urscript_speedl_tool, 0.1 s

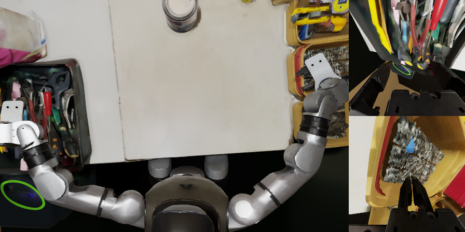R 402 774 45, 29 92 26, 80 -39 46, 2. L -492 678 -118, -40 90 -16, 91 40 1, 81. Camera 874, -6 99 -9, 100 6 0

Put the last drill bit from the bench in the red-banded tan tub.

speedl(in_tool([0.003, 0.005, -0.008, -0.01, 0.02, 0.01]), a=5) # right
rq_move(255) # right
speedl(in_tool([0.000, 0.000, 0.000, 0.00, 0.00, 0.00]), a=5) # left
rq_move(0) # left
